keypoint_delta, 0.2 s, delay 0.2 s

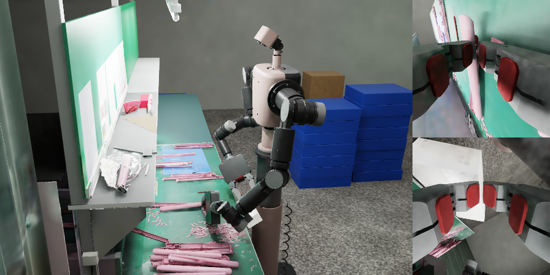R 235 1012 1782, 40 65 -65, 87 -48 6, 9. L -8 1007 1744, -18 48 86, 1 87 -49, 22. Camera 1027, 0 34 94, 100 0 0

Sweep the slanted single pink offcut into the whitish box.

R500500500504498500496502500 L516502503510503500512495504
